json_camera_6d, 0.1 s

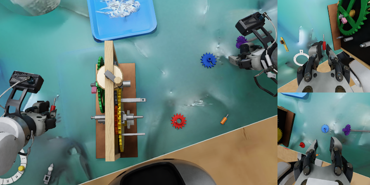R 287 -107 834, -42 -18 89, 84 -44 31, 41. L -232 54 753, 20 -21 96, 97 15 -17, 9. Camera 946, 0 -18 -98
{"right": {"position": [0.287, -0.107, 0.834], "rotation": [-0.333, -0.880, -0.339, 0.845, -0.438, 0.307], "gripper": 0.041}, "left": {"position": [-0.232, 0.054, 0.753], "rotation": [0.111, -0.966, -0.235, 0.973, 0.154, -0.174], "gripper": 0.009}}

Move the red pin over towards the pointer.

{"right": {"position": [0.287, -0.107, 0.834], "rotation": [-0.334, -0.880, -0.339, 0.844, -0.439, 0.307], "gripper": 0.041}, "left": {"position": [-0.244, 0.067, 0.779], "rotation": [0.102, -0.969, -0.225, 0.975, 0.142, -0.170], "gripper": 0.000}}
